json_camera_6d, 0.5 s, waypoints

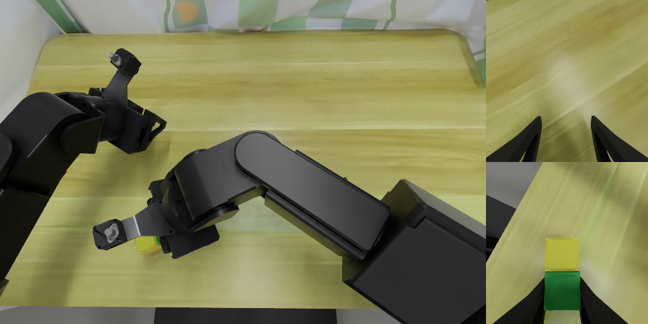R -119 108 397, -48 48 73, -41 -86 29, 31. L -172 -80 464, 32 -20 93, 86 48 -19, 52. Camera 473, -1 -33 -95
{"right": {"position": [-0.119, 0.108, 0.397], "rotation": [-0.770, 0.162, -0.617, -0.415, -0.862, 0.291], "gripper": 0.031}, "left": {"position": [-0.172, -0.080, 0.464], "rotation": [0.411, -0.851, -0.326, 0.855, 0.484, -0.185], "gripper": 0.052}}

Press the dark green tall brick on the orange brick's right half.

{"right": {"position": [-0.113, 0.113, 0.405], "rotation": [-0.781, 0.166, -0.602, -0.417, -0.856, 0.305], "gripper": 0.018}, "left": {"position": [-0.173, -0.080, 0.464], "rotation": [0.411, -0.851, -0.326, 0.855, 0.484, -0.185], "gripper": 0.052}}
